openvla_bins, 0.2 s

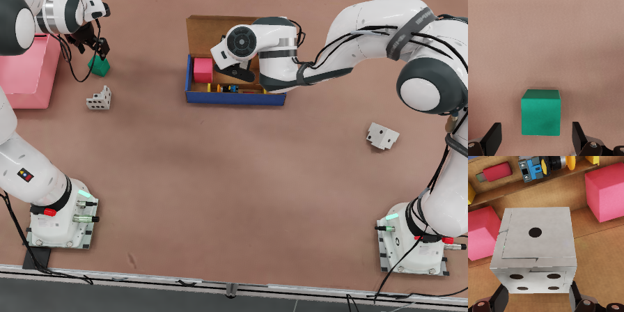R 32 -350 1234, 3 -24 97, -96 -29 -4, 67. L -483 -347 1316, -4 39 92, 94 33 -10, 76. Camera 1166, 2 -39 -92

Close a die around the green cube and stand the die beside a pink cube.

106 125 136 140 136 104 79 128 128 128 128 129 128 218
